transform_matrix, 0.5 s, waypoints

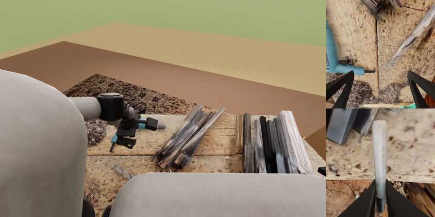R 134 -562 91, -2 1 -100, 9 -100 -1, 15. L 348 190 212, -1 0 -100, -100 1 1, 89. Base. Camera 64 58 665, 71 0 -70, 1 -100 0
right matrix: 0.995 0.095 -0.015 0.134 0.095 -0.995 0.012 -0.562 -0.014 -0.013 -1.000 0.091; gripper: 0.015
left matrix: -0.008 -1.000 -0.005 0.348 -1.000 0.008 0.004 0.190 -0.004 0.005 -1.000 0.212; gripper: 0.089
base: 0.000 0.000 0.000

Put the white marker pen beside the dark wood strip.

right matrix: 0.780 0.626 -0.011 0.163 0.626 -0.780 0.015 -0.469 0.001 -0.019 -1.000 0.090; gripper: 0.000
left matrix: -0.029 -1.000 0.002 0.317 -1.000 0.029 -0.003 0.318 0.003 -0.002 -1.000 0.277; gripper: 0.090
